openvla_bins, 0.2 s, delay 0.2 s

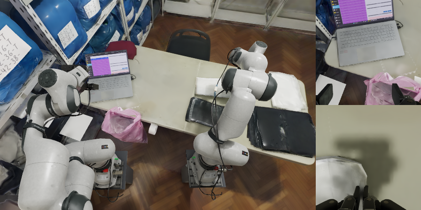R 624 -210 1294, 0 45 89, 95 27 -13, 9. L -395 -96 923, -2 -1 100, 100 1 2, 89. Camera 1160, 0 -46 -89

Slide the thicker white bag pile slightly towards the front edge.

128 128 128 128 128 128 1 128 128 128 128 128 128 255
